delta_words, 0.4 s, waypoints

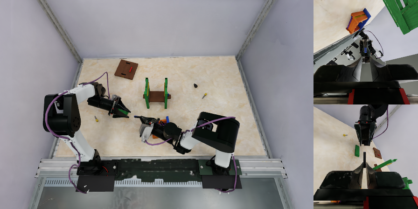R -98 738 327, -87 0 50, 39 -64 67, 7. L -167 714 344, 91 38 -16, 38 -65 66, 25. Camera 862, -2 88 48, 100 3 0

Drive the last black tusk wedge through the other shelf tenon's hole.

R up 1 near 1 tipaway 0 close 7 L right 30 down 14 near 6 tipnear 1 ccw 1 tipleft 1 open 1
